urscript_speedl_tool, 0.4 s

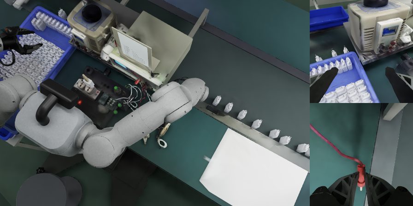R 134 1317 376, -17 98 10, 37 -3 93, 12. L -557 1081 612, 64 60 48, 59 1 -81, 82. Camera 1364, 0 96 26, 100 0 0

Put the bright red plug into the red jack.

speedl(in_tool([0.005, -0.070, -0.093, -0.06, 0.01, -0.68]), a=5) # right
rq_move(255) # right
speedl(in_tool([0.000, 0.000, 0.000, 0.00, 0.00, 0.00]), a=5) # left
rq_move(0) # left
